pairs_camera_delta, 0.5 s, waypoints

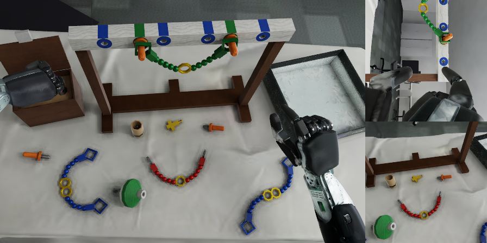R 189 -14 559, -57 -79 21, 7 -31 -95, 45, tips 10 8 127, 9 81 144, -2 35 87, -18 32 83, -36 29 82. L -316 -107 693, 13 -43 89, 99 12 -9, 20, tips -8 12 126, -5 64 143, 4 34 85, 21 31 80, 37 31 78. Camera 757, 7 -40 -91

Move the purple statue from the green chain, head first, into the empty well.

R: position x=+0 y=+0 z=+0 rotation rx=-0.3 ry=+0.1 rz=-0.1 grip=-3 thumb thumb_x=+0 thumb_y=-1 thumb_z=+0 index index_x=+0 index_y=+0 index_z=+0 | L: position x=-12 y=+2 z=-17 rotation rx=+1.0 ry=-4.2 rz=-10.4 grip=-20 thumb thumb_x=+0 thumb_y=-1 thumb_z=+0 index index_x=+0 index_y=+0 index_z=+0
